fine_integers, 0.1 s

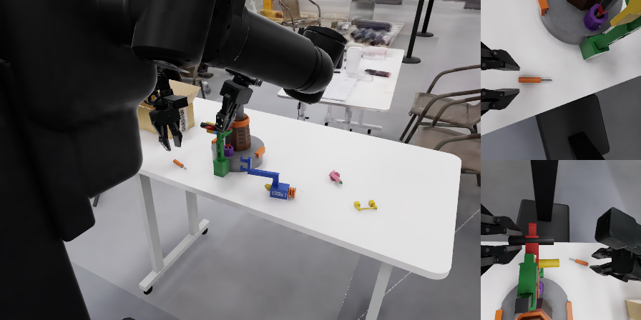R 372 -4 193, -38 22 -90, 92 8 -37, 16. L 371 205 65, -7 -25 -97, -97 25 0, 29. Camera -345 -555 631, 70 48 -52, 56 -83 -1
37174,-402,19328,-18675,-19417,1457,1582,37129,20533,6534,17885,-23081,2326,2910

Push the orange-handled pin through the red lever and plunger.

37174,-399,19331,-18666,-19426,1455,0,37107,20400,5914,17902,-23065,2323,2960
